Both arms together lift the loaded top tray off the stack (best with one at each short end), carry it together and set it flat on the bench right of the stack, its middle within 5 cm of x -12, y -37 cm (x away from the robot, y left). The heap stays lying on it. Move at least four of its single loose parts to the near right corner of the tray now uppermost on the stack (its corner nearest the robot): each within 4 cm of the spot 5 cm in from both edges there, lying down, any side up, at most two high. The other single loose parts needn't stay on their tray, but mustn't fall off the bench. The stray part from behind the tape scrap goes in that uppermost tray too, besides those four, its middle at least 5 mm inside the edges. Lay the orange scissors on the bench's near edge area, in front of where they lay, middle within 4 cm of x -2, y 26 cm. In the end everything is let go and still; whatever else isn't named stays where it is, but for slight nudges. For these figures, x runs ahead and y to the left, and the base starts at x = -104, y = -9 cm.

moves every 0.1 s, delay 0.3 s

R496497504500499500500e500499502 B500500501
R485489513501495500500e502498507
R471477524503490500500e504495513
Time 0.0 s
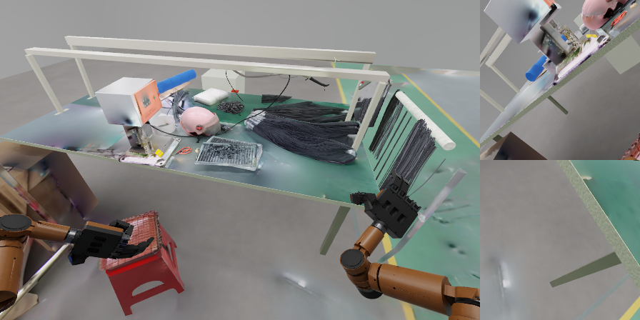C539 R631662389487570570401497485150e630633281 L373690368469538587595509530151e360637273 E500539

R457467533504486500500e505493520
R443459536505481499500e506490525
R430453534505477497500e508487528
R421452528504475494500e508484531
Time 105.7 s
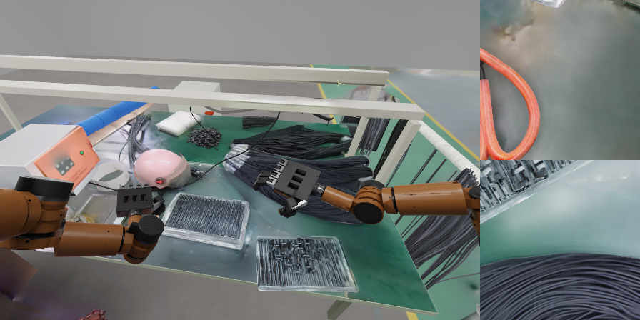C539 R533658385496599514535515408111e648595330 L391693402492599511416488553041e373611321 E500539

hold
L500501500
L501502499
L501502499500500500495
L500502500500500500495
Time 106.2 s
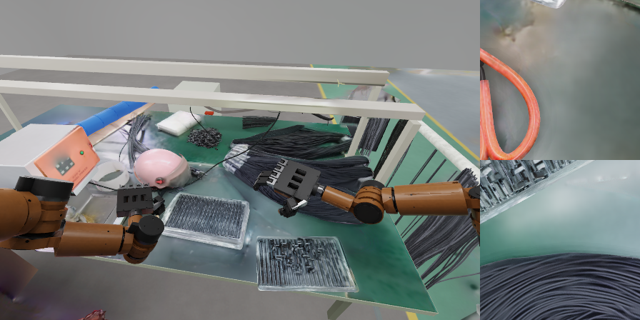C539 R533658385496599514535515408111e648595330 L391693402492599511416488553040e373611321 E500539

L500501500500500500495
L500501500500500500495
L500501500500500500495
L500500500500500500495
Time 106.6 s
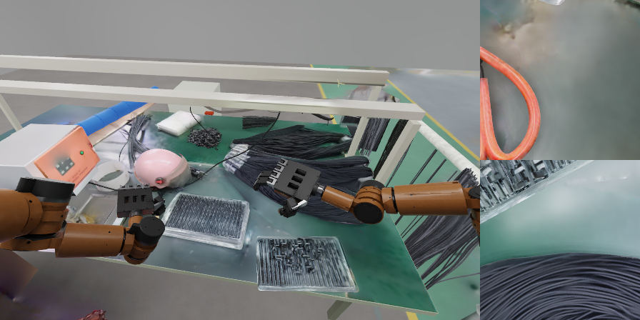C539 R533658385496599514535515408111e648595330 L391694402492599511416487553032e374611321 E500539

hold
hold
L500498500
L500495500
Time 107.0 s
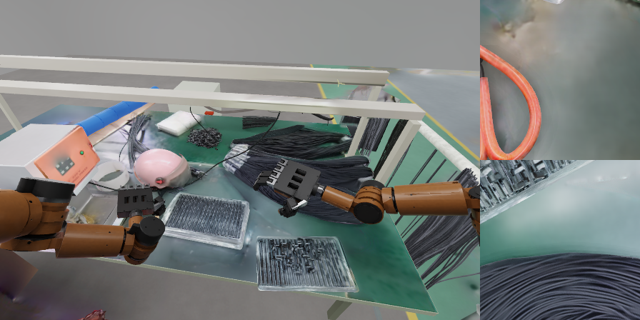C539 R533658385496599514535515408111e648595330 L391694402492599511416488553024e374611320 E500539

L500477500
L500461500
L499455502
L500453502
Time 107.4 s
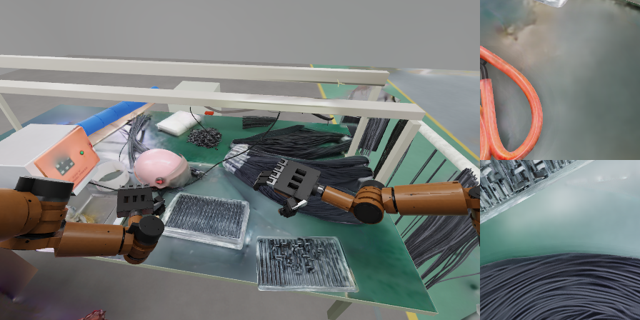C539 R533658385496599514535515408111e648595330 L391691401492599510416488553024e372609322 E500539

L500473502
L500494502
hold
hold
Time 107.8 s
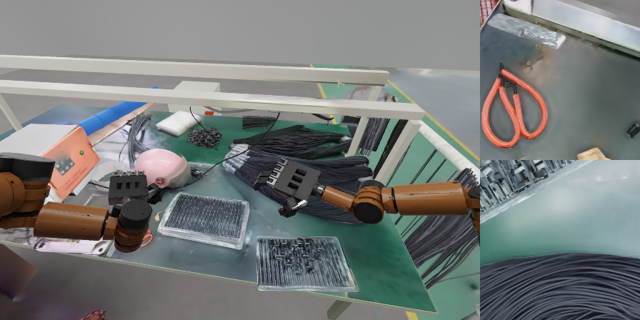C539 R533658385496599514535515408111e648595330 L391673401492599510416488553024e363600329 E500539

L500506500500500500518
L500512500500500500518
L500513499
L501512499
L501512499499499500500
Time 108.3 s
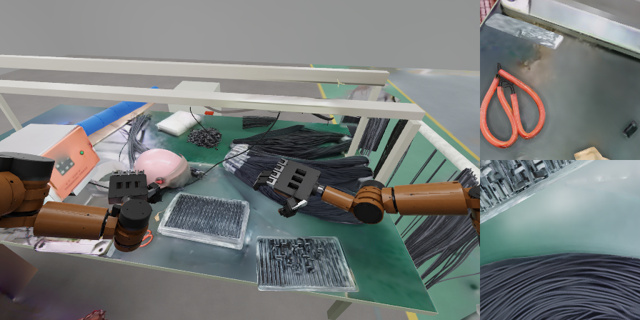C539 R533658385496599514535515408111e648595330 L391674402492599511416487553040e364600329 E500539

L500511499
L500508499
L500508499
L501508500
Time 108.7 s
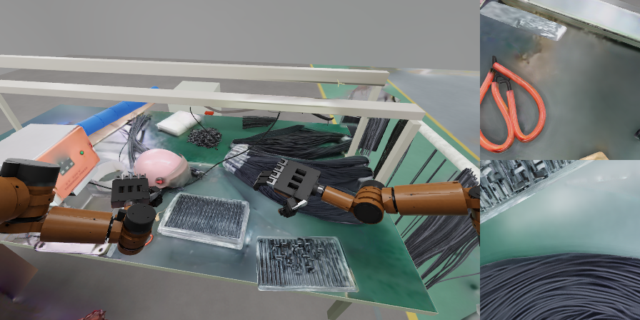C539 R533658385496599514535515408111e648595330 L391680401492599510416488552041e366603327 E500539

L501507500
L500506499
L500506499
L501505500
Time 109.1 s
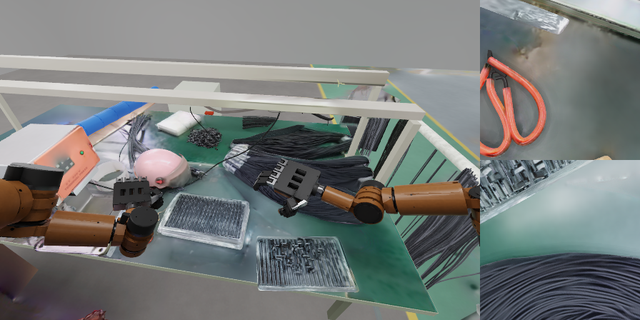C539 R533658385496599514535515408111e648595330 L391683401492599510416488552042e368605326 E500539

L500504500500499500500
L500504499
L501504499
L500504500
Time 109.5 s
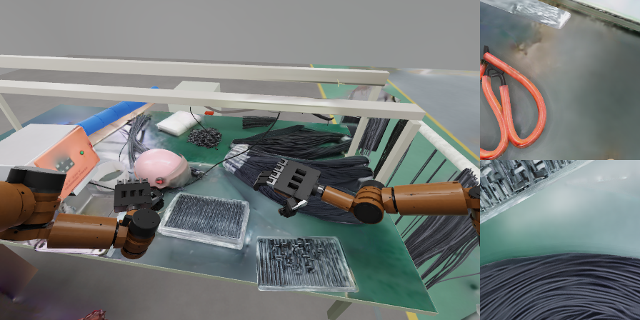C539 R533658385496599514535515408111e648595330 L391685401492599510416488552042e369606325 E500539

L500503500
L501502500
L501503500
L500503500
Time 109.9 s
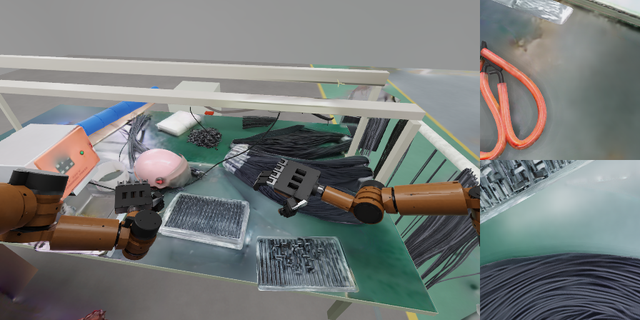C539 R533658385496599514535515408111e648595330 L391687401492599510415488551042e370607324 E500539

L500502500
L500502500
L500502499
L500502499
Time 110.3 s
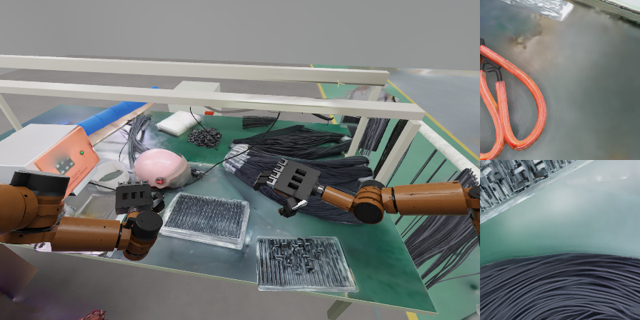C539 R533658385496599514535515408111e648595330 L391688401492599510415488551042e371608323 E500539

L500503500
L501503500
L501502500
L500502500
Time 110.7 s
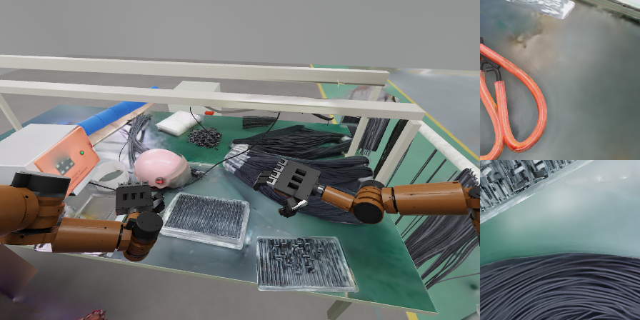C539 R533658385496599514535515408111e648595330 L391689401492599510415488551042e372609323 E500539

hold
hold
hold
hold
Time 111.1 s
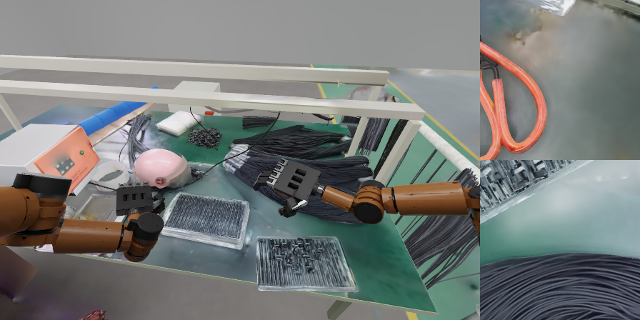C539 R533658385496599514535515408111e648595330 L391690401492599510415488551042e372609322 E500539

L500501500
L500502500500499500500
L500502500
L500503500
L500503500
hold
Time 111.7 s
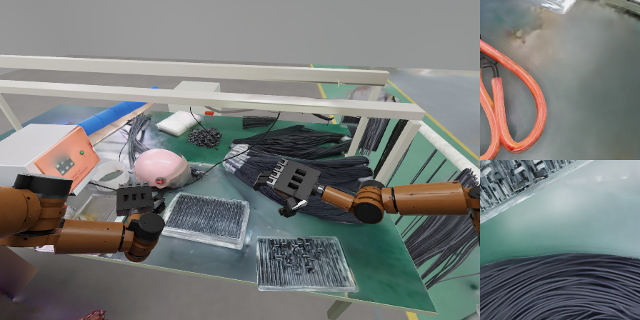C539 R533658385496599514535515408111e648595330 L391691401492599510415488551042e373609322 E500539

L499501500
L499502500
L500503501
L500502501
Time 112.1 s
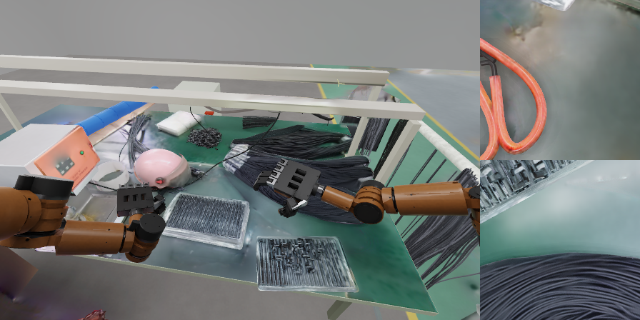C539 R533658385496599514535515408111e648595330 L391691401492599510415488551042e374610322 E500539

L499502500
L499502500
L500502500
hold
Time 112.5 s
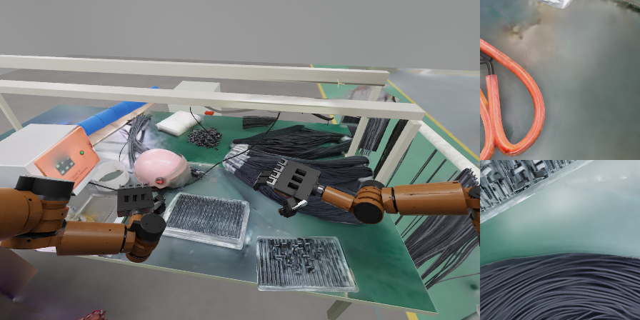C539 R533658385496599514535515408111e648595330 L391692401492599510415488551042e374610321 E500539

L500502500
L499503500
L500503500
L500500500
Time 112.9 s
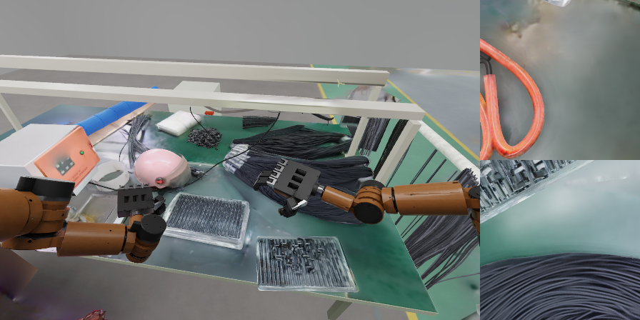C539 R533658385496599514535515408111e648595330 L391693401492599510415488551041e375611321 E500539

L500500500
L499500501
hold
hold
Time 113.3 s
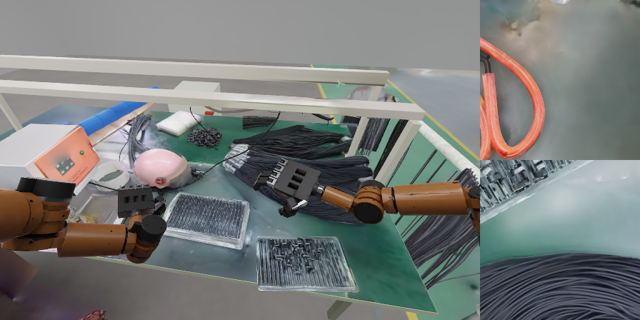C539 R533658385496599514535515408111e648595330 L391694401492599510415488551041e375611321 E500539

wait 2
L498500500
hold
L499501501
hold
L500501500500500500495
L499502500500500500495
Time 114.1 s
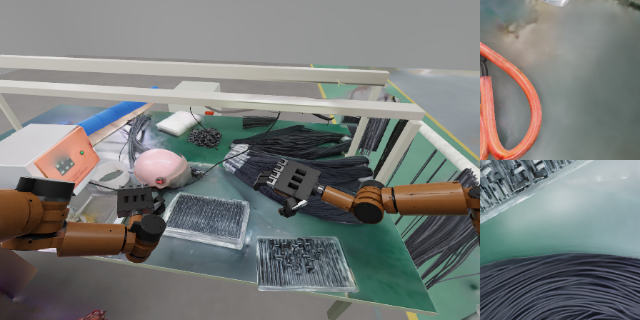C539 R533658385496599514535515408111e648595330 L391693402492599510415488551041e375611321 E500539

L499502500500500500495
L500502499500500500495
L500501499500500500495
L500500500500500500495
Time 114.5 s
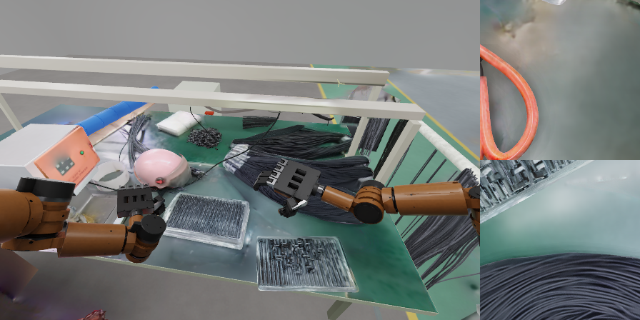C539 R533658385496599514535515408111e648595330 L390694402492599510415488551033e375611320 E500539

hold
hold
hold
hold
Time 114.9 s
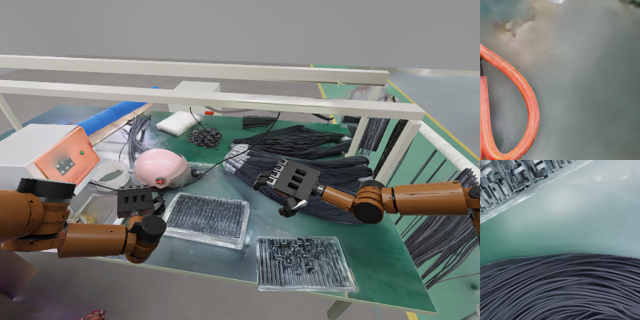C539 R533658385496599514535515408111e648595330 L390694402492599510415488551025e375611320 E500539

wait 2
L500499500
L500497500
L500493500
L500489500
L500476501
L500464501
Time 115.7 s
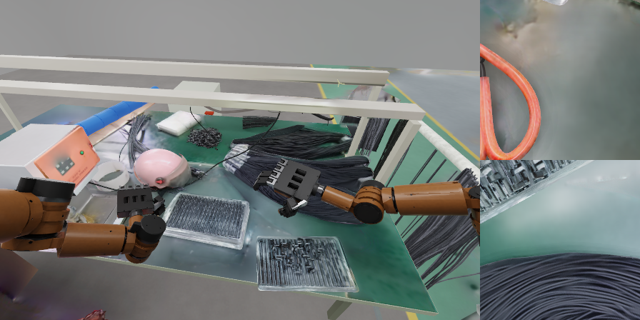C539 R533658385496599514535515408111e648595330 L390693402492599510415488551025e374610321 E500539

L500458501
L500455501
L500475502
L500495502
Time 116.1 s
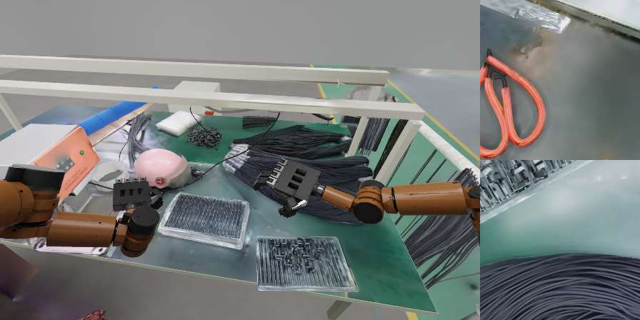C539 R533658385496599514535515408111e648595330 L390681401492599510415488551024e368605326 E500539

hold
hold
L506500498
L511500496
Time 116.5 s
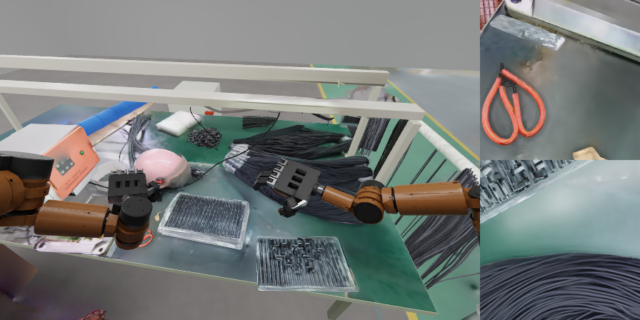C539 R533658385496599514535515408111e648595330 L390673402492599510415488551025e364599329 E500539

L508500498
L509500498
L512500497500502500500
L513500496
L508500497
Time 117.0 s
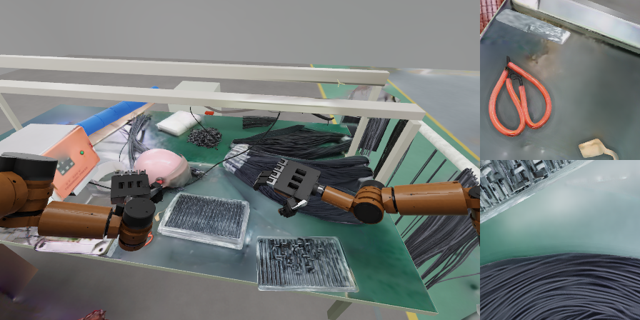C539 R532658385496599514535515408111e648595330 L394673401492599510415488551025e366600329 E500539

L509500498500501500500
L512500497
L513500496500501500500
L513500496
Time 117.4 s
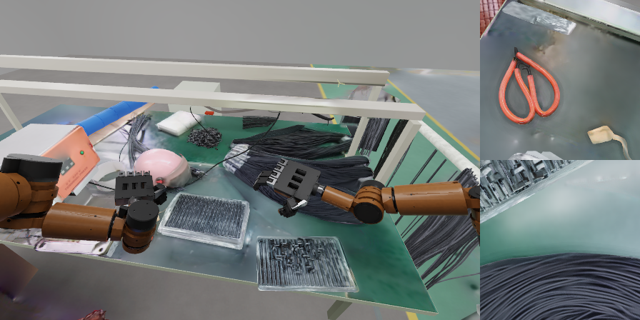C539 R533658385496599514535515408111e648595330 L398673399492599510416488553025e369601329 E500539

L513500496500501500500
L510500497
L509500497500501500500
L512500497
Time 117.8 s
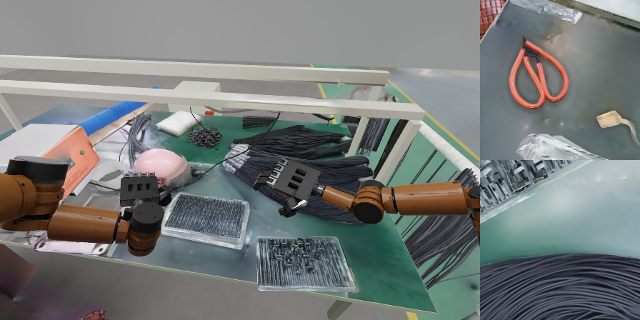C539 R533658385496599514535515408111e648595330 L403673398492599510416488554025e372602328 E500539

L513500497500501500500
L513500496500502500500
L513500496
L509500497
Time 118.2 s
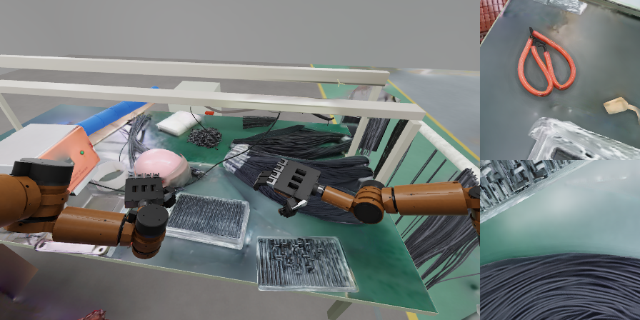C539 R533658385496599514535515408111e648595330 L409673396492599510417488555025e376603327 E500539

L510500497500501500500
L512500497
L513500496500501500500
L514500496
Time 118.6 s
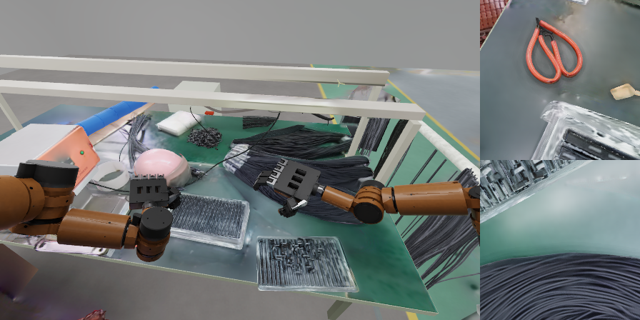C539 R533658385496599514535515408111e648595330 L414673395492599510418488556025e379603327 E500539

L513500496500501500500
L509500497
L509500497500501499500
L512500497500502499500
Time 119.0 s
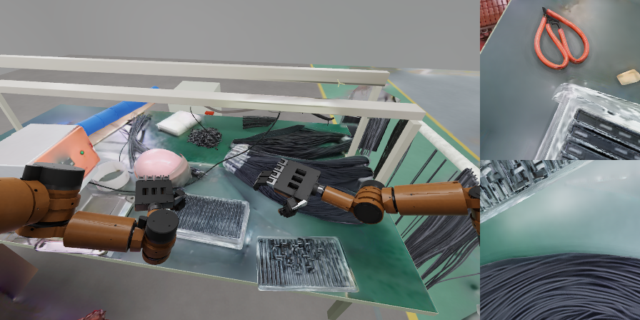C539 R533658385496599514535515408111e648595330 L419673393492599510419488557025e383604325 E500539

L513501497500502500500
L513501496
L512501496500502500500
L509501497
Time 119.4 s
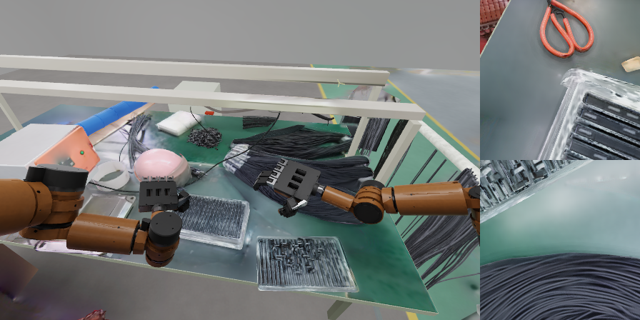C539 R533658385496599514535515408111e648595330 L424673392493599511420488559025e386605324 E500539

L506503498
L506506498
L505506498
L504506498
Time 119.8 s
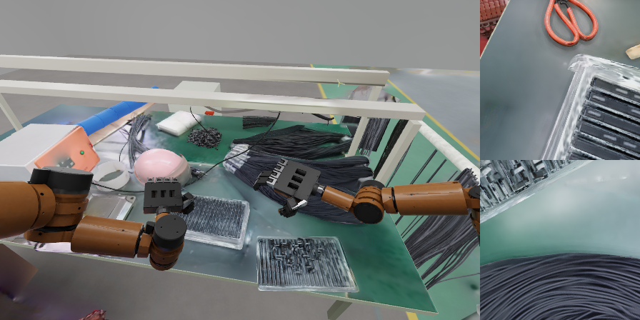C539 R533658385496599514535515408111e648595330 L428674391493599511422488561025e389605323 E500539

L503505499
L503505499
L503504499
L503504499
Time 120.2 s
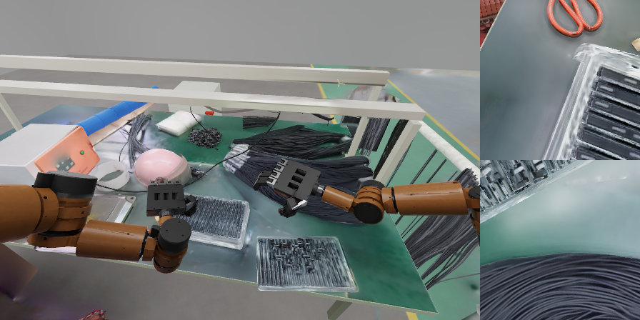C539 R533658385496599514535515408111e648595330 L430676390493599511422488561025e391607321 E500539

L502503499
L502503499
L502503499
L502502499
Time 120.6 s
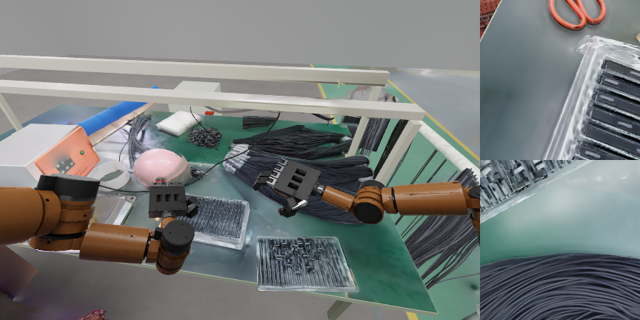C539 R533658385496599514535515408111e648595330 L432678390493599511422488561025e394608319 E500539

L502502500
hold
L500501499
L500502500
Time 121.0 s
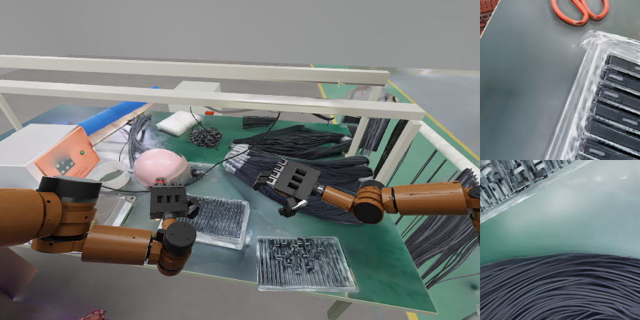C539 R533658385496599514535515408111e648595330 L432679390493599511422488561025e395608319 E500539

L500503500
L500502500
L500502500
L500502500
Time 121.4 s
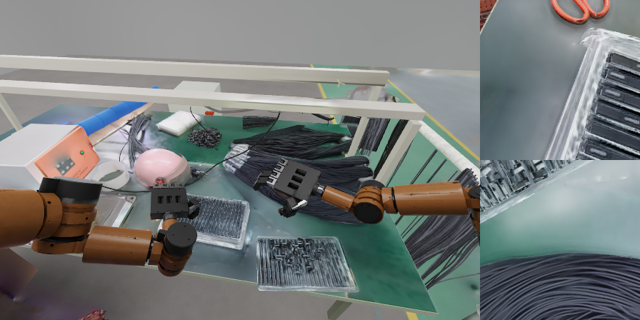C539 R533658385496599514535515408111e648595330 L433680390493599511422488561025e395609318 E500539

L500502500
L500503500e499505495
L500503500e499506495
L499503499
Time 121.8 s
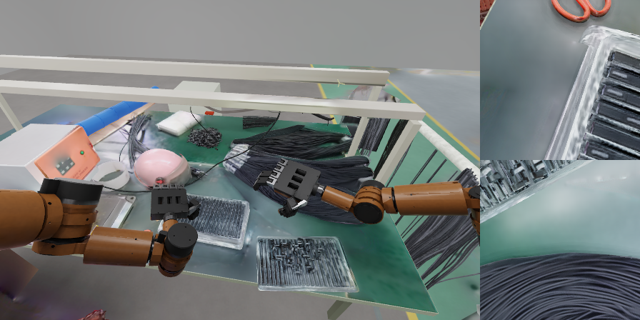C539 R533658385496599514535515408111e648595330 L432681390493599511422488561025e396609318 E500539

hold
hold
hold
hold
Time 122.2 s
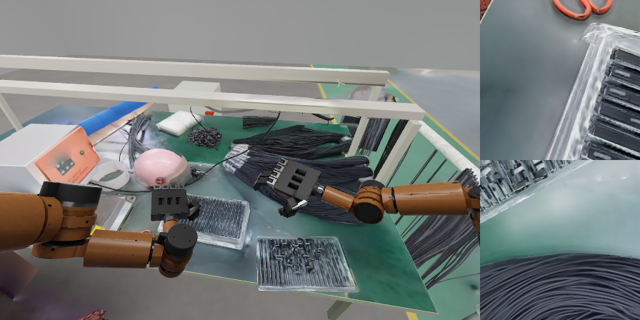C539 R533658385496599514535515408111e648595330 L432682389493599511422488561025e395610316 E500539

hold
L500500500501500500517
L501499500501500500517
L501494500
L500489500
L500474500
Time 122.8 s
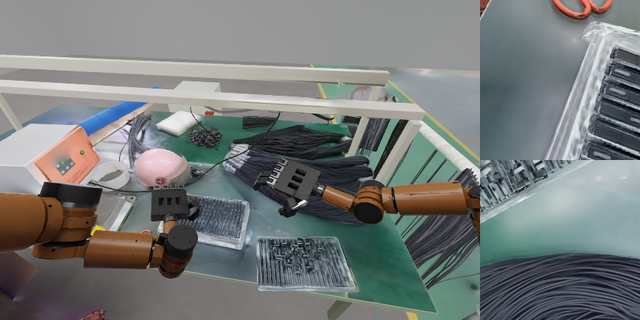C539 R533658385496599514535515408111e648595330 L433682389493599511422488561039e395610316 E500539

L500462501
L500459502
L501458502
L501476502
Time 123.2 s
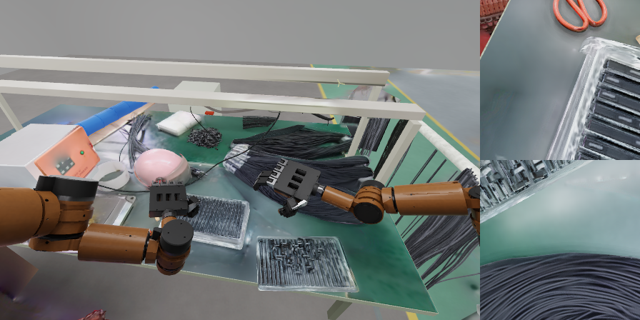C539 R533658385496599514535515408111e648595330 L433674389493599511422488561041e392607320 E500539

L501495502
hold
hold
hold
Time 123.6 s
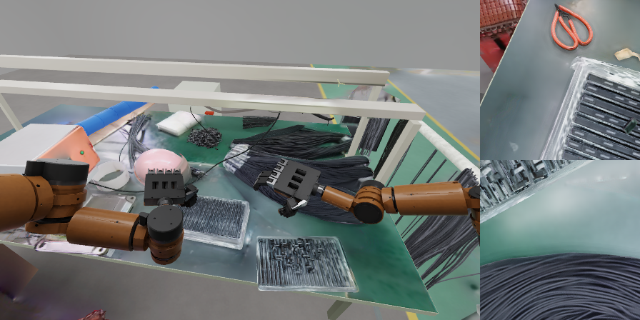C539 R533658385496599514535515408111e648595330 L433661389493599511422488561041e389601326 E500539

R498502494500502500460 L495499497
R495504489500504500460 L490498493
R494506487499504500470 L489499492
R494506487499504500470 L489499493
